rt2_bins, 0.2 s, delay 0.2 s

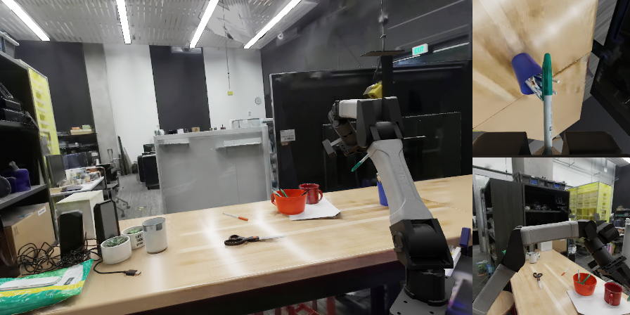R 256 -459 249, -11 -69 -71, 60 -62 51, 7. Camera -109 558 359, 76 -64 -11, -65 -76 -8

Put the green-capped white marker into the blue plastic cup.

0 115 118 131 125 140 124 252
